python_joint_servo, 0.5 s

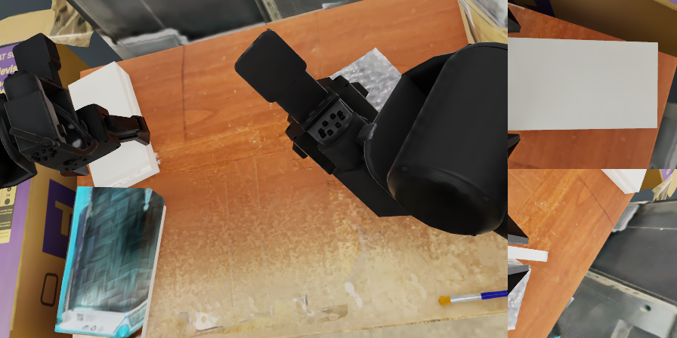R joints -17 -51 30 -135 -68 60 -34, 416 -136 138, 66 30 -68, 54 -82 17, 21. L joints -57 44 -77 -94 136 21 74, 455 171 36, 17 5 -98, 28 -96 -1, 93. Camera 106 -225 739, 36 25 -90, -8 -95 -29
right.servo_j([-0.288, -0.894, 0.519, -2.349, -1.184, 1.044, -0.589])
right.gripper.move(0.021)
left.servo_j([-0.998, 0.766, -1.345, -1.635, 2.376, 0.373, 1.293])
left.gripper.move(0.093)

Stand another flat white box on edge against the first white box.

right.servo_j([-0.109, -1.356, 0.571, -2.452, -0.659, 0.478, -0.031])
right.gripper.move(0.027)
left.servo_j([-1.067, 0.786, -1.373, -1.680, 2.442, 0.369, 1.317])
left.gripper.move(0.069)
